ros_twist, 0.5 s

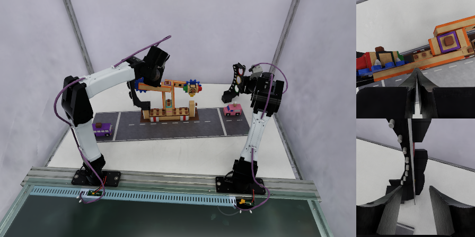R 562 -383 133, 92 38 -12, 38 -92 -1, 46. L 374 85 255, 82 1 -58, -14 -97 -22, 0. Camera -459 -83 819, 72 5 -69, 6 -100 -1

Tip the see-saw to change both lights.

right_twist: {linear: {x: 0.005, y: 0.003, z: -0.006}, angular: {x: 0.00, y: 0.00, z: 0.00}}
right_gripper: {position: 0.046}
left_twist: {linear: {x: -0.001, y: 0.010, z: -0.045}, angular: {x: 0.00, y: 0.00, z: 0.00}}
left_gripper: {position: 0.000}
